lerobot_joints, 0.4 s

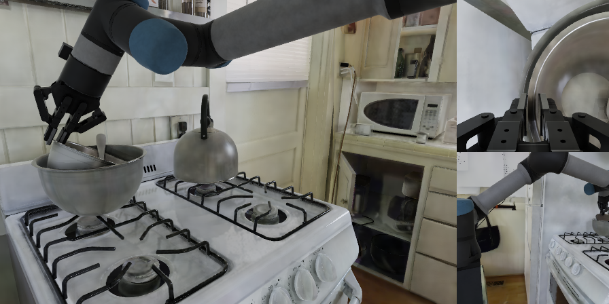R joints -190 -37 47 -126 -70 21, 942 49 216, 47 26 -85, -34 -83 -44, 10. Camera 392 366 315, 47 -85 -23, -88 -48 0
{"j1.pos": -190.5, "j2.pos": -36.7, "j3.pos": 47.2, "j4.pos": -126.3, "j5.pos": -69.9, "j6.pos": 21.2, "grip.pos": 11}

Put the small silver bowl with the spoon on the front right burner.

{"j1.pos": -190.8, "j2.pos": -39.4, "j3.pos": 46.1, "j4.pos": -123.4, "j5.pos": -69.2, "j6.pos": 21.1, "grip.pos": 0}
